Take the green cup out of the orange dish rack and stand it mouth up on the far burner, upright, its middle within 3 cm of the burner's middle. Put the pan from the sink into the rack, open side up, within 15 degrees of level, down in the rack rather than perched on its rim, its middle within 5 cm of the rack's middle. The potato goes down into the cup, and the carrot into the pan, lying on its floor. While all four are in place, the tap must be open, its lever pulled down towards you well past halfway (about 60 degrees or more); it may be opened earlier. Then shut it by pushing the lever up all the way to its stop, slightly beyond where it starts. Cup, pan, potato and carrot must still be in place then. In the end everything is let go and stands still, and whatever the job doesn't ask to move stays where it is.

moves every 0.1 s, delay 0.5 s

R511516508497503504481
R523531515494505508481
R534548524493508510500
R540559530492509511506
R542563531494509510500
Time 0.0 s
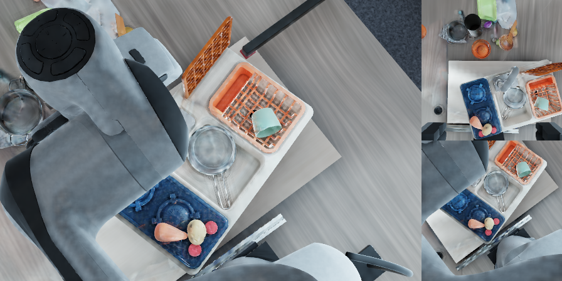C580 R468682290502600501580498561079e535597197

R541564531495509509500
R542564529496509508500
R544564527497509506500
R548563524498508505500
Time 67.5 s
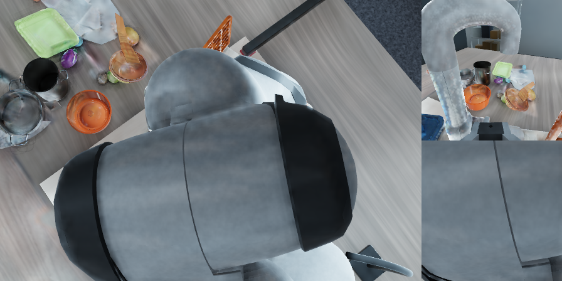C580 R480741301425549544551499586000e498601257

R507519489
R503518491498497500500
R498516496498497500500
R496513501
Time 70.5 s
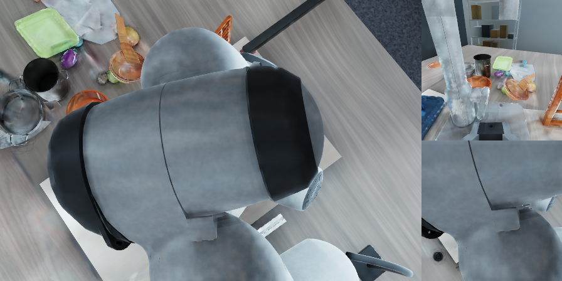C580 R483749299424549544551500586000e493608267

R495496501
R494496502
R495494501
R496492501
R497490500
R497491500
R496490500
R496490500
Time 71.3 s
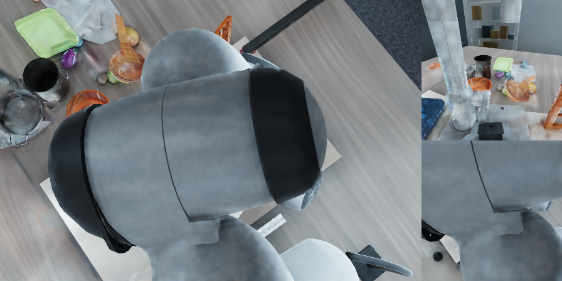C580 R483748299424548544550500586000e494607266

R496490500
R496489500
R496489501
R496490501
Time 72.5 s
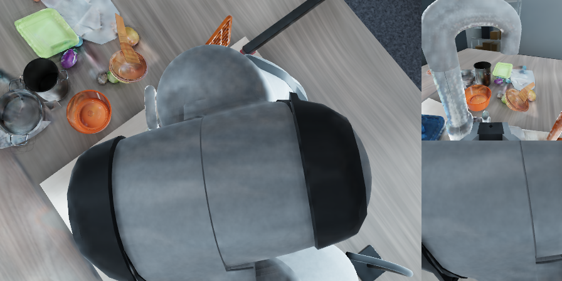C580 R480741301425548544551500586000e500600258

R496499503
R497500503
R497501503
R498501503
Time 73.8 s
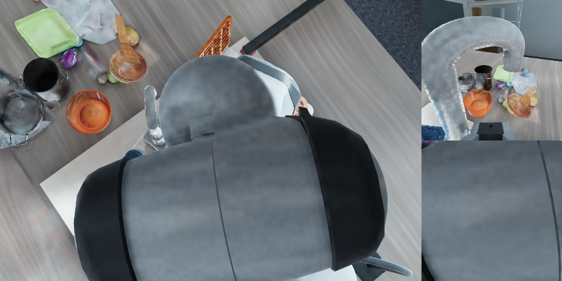C580 R477738302424548544550501587000e502598254

R511500492
R512500490
R512500488
R512500488
R512499488
R512499488
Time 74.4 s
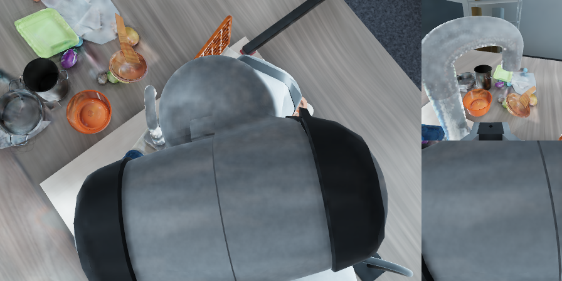C580 R478738302425549544551501586000e502598254

R511498490
R509498491502498502500
R507497493503498502500
R505497494503499502500
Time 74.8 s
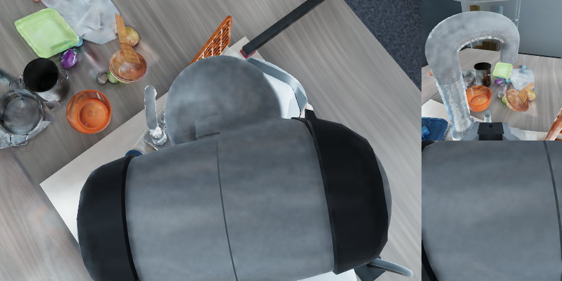C580 R481739300425550544551501586000e502598254

R504497494503499502500
R504497494503499502500
R504497495503499502500
R503498497
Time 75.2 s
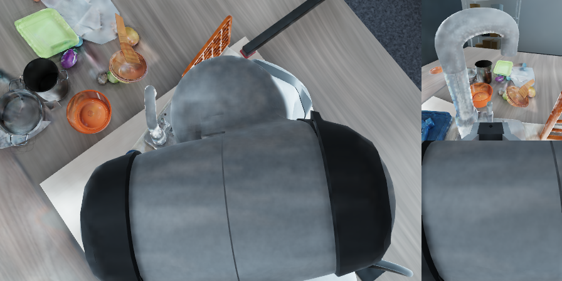C580 R482740299425551543551502586000e503598254

R501498499
hold
hold
hold
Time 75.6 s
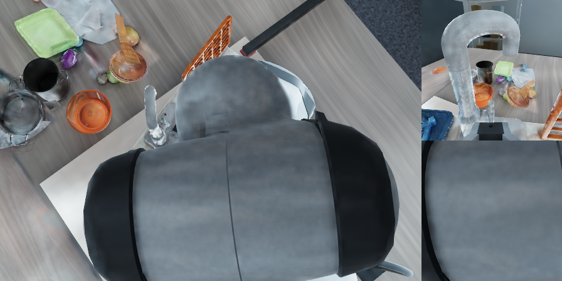C580 R483739298425549543550501586000e504598254

hold
hold
hold
R505491496495498499540
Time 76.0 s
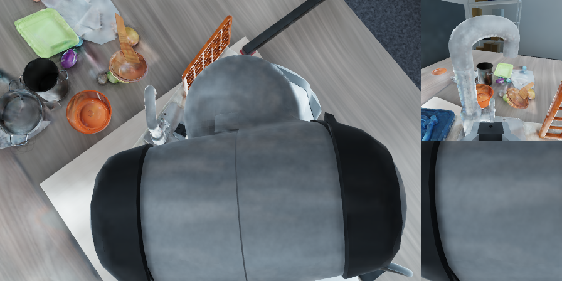C580 R484739297424548544550500586000e505598254

R510481492491497498540
R513473494485495496540
R512466498482494495540
R509462502481492494532
R507461505481492492517
R507462508482493488500
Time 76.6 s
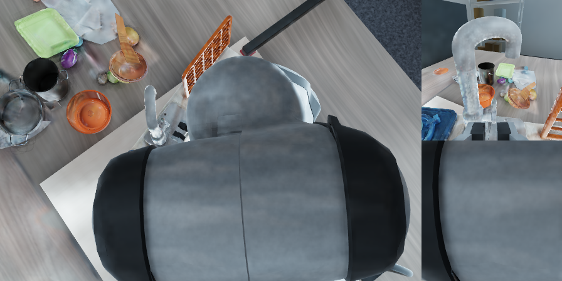C580 R484738296423549541548502588020e507597252

R506463510483494485500
R503464510486497481500
R502466510488499478500
R501468508491502475500
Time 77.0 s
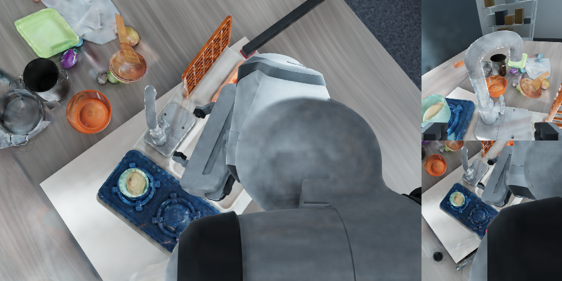C580 R488731294423560521538516591076e520593239

R501470506493504474500
R501471505496507473500
R500472503498509473500
R500472500500510474500
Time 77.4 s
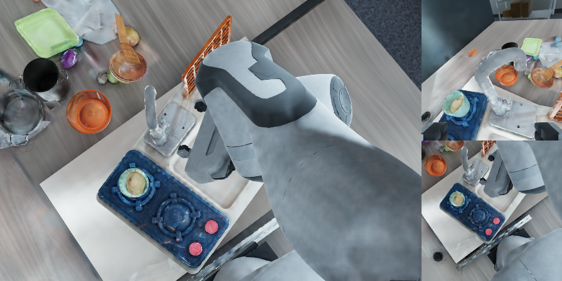C580 R489722294431573500530528591077e531592223

R500471499501511474500
R500468499503512475500
R501466500504512475500
R501462502505513476500
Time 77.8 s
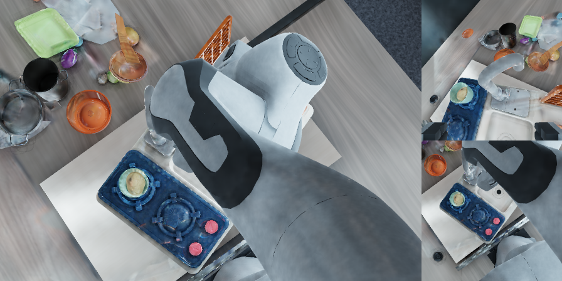C580 R490714295453588493537527589077e530593210

R501460503505513477500
R499469505505510485500
R498479506504507491500
R497488506503505496500
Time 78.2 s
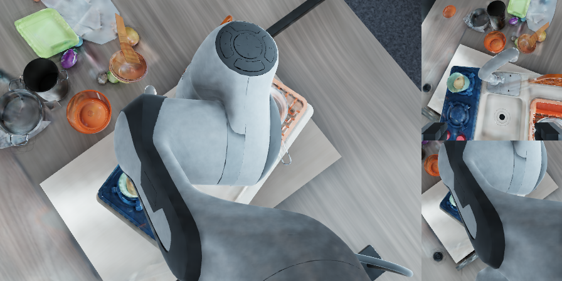C580 R490707294478597494548516586077e525595199

R497492506502504498500
R496493506501503499500
R495493506501503499500
R495494505
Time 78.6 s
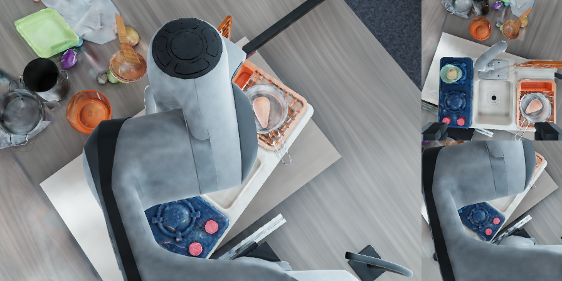C580 R491699293498600498557503582077e520598189

R496496504
R498498502
hold
hold
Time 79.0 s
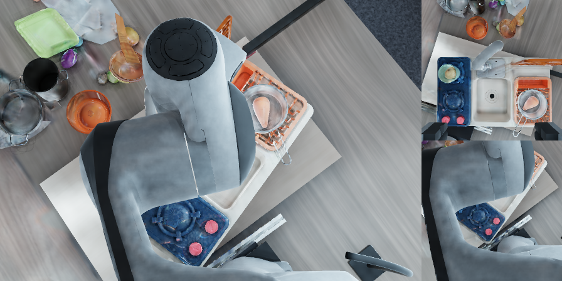C580 R491697293500600499559501581077e520598187

hold
hold
hold
hold
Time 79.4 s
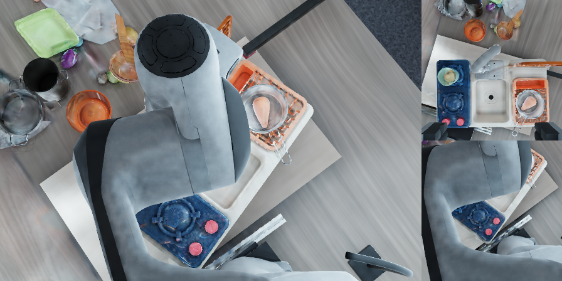C580 R490696294501600500560500580077e519598187

hold
hold
hold
hold
hold
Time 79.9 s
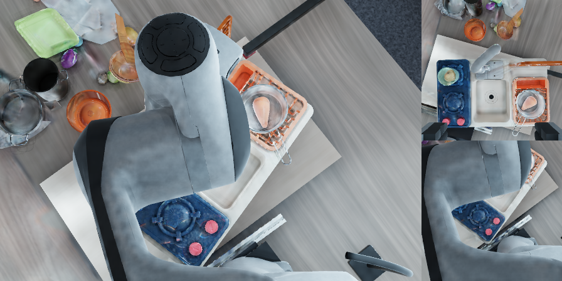C580 R490696294501600499561500580077e519598188

hold
hold
hold
hold
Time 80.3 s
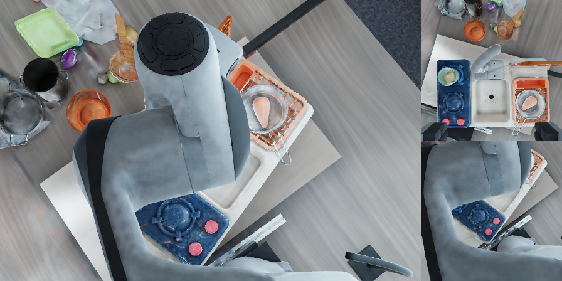C580 R490696294501600499561500580077e519598188

hold
hold
hold
hold
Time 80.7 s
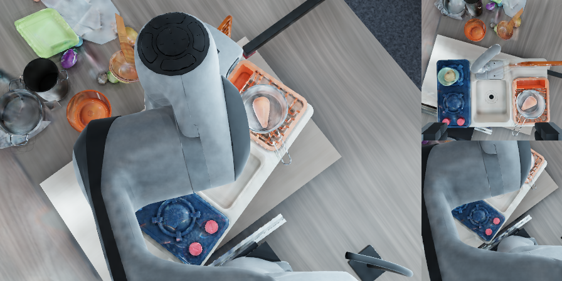C580 R490696294501600499561500580077e519598188

done
